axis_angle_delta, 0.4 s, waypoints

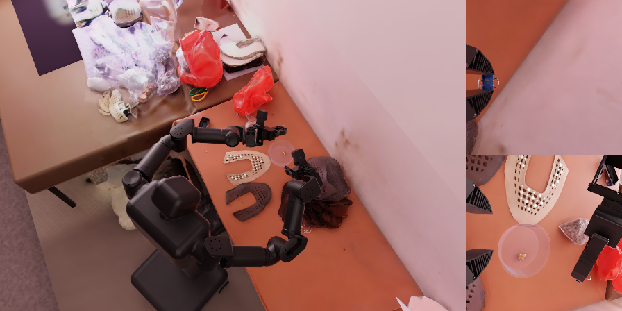R 596 -202 206, 26 59 -77, 94 -33 7, 43. L 747 -40 183, 84 -29 -46, -3 -87 49, 18. Camera -132 -471 1754, 34 30 -89, 66 -75 0

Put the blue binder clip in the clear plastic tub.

right position: 0.0 0.1 0.0; rotation: 0.13 -0.68 -0.72 0.2; gripper: 4.4
left position: -4.8 -6.1 -13.8; rotation: 0.63 0.14 -0.77 25.9; gripper: 0.0
